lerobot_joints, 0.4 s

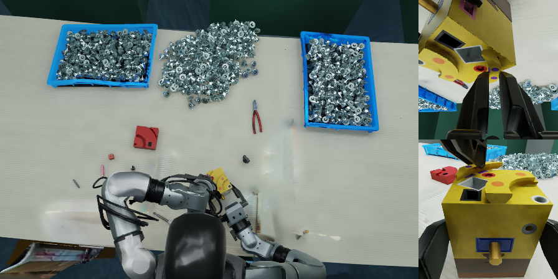R joints -22 -47 70 -9 24 -30 -32, 232 -37 66, 83 56 -10, 56 -83 0, 72. L joints -104 44 -96 -32 35 7 -73, 261 8 112, 49 -10 -87, 18 98 -1, 9. Camera 42 -8 1158, 31 1 -95, 7 -100 1
{"right_j1.pos": -21.7, "right_j2.pos": -46.7, "right_j3.pos": 70.4, "right_j4.pos": -8.6, "right_j5.pos": 24.4, "right_j6.pos": -29.6, "right_j7.pos": -31.7, "right_grip.pos": 88, "left_j1.pos": -103.6, "left_j2.pos": 44.4, "left_j3.pos": -95.6, "left_j4.pos": -31.7, "left_j5.pos": 35.2, "left_j6.pos": 7.5, "left_j7.pos": -73.0, "left_grip.pos": 11}

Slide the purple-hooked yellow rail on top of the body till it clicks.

{"right_j1.pos": -21.7, "right_j2.pos": -46.8, "right_j3.pos": 70.4, "right_j4.pos": -8.6, "right_j5.pos": 24.4, "right_j6.pos": -29.7, "right_j7.pos": -31.4, "right_grip.pos": 38, "left_j1.pos": -103.0, "left_j2.pos": 44.6, "left_j3.pos": -96.0, "left_j4.pos": -35.1, "left_j5.pos": 36.1, "left_j6.pos": 9.8, "left_j7.pos": -74.7, "left_grip.pos": 0}
